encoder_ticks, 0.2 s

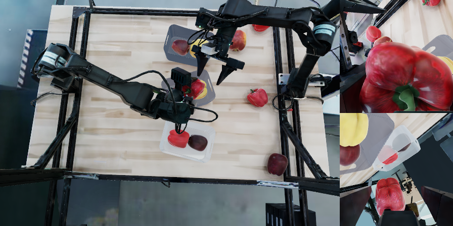R joints -23 107 86 -73 -59 -63, -13 -97 200, -82 28 -50, -53 -71 46, 80. L joints -21 114 90 -27 -49 21, -53 -41 199, 55 -66 -51, -64 5 -77, 64. Camera -309 25 959, 21 1 -98, 3 -100 0
1791,3263,3022,1216,1375,1335,80,1808,3342,3074,1739,1492,2289,64

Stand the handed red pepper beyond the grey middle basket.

1791,3263,3022,1215,1375,1335,80,1817,3279,3017,1666,1564,2276,23
